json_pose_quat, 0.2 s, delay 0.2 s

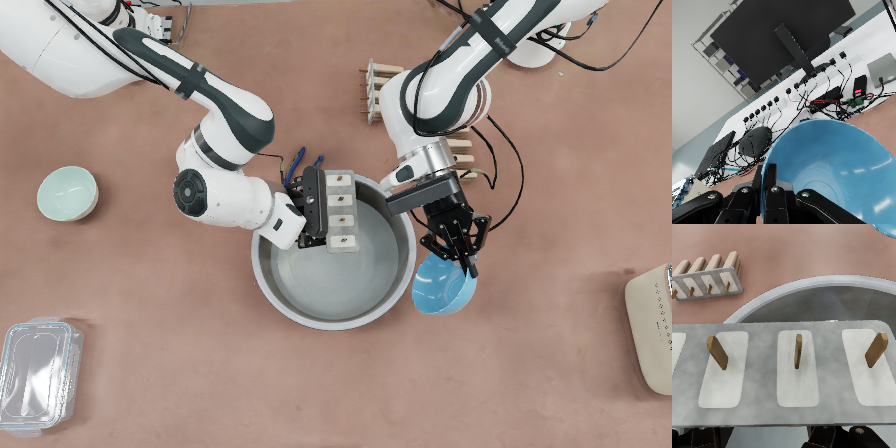R 504 0 137, -16 56 -81, 99 4 -16, 61. L 652 243 251, 90 33 -28, 9 -79 -61, 7. Camera 830 29 1042, -32 -2 -95, 2 100 -3
{"right": {"position": [0.504, 0.000, 0.137], "rotation": [0.267, -0.677, -0.670, -0.149], "gripper": 0.061}, "left": {"position": [0.652, 0.243, 0.251], "rotation": [0.297, -0.788, 0.137, -0.522], "gripper": 0.007}}

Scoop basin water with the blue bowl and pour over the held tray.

{"right": {"position": [0.366, -0.030, 0.185], "rotation": [0.090, -0.715, -0.692, 0.047], "gripper": 0.021}, "left": {"position": [0.657, 0.367, 0.181], "rotation": [0.183, -0.875, -0.014, -0.448], "gripper": 0.000}}
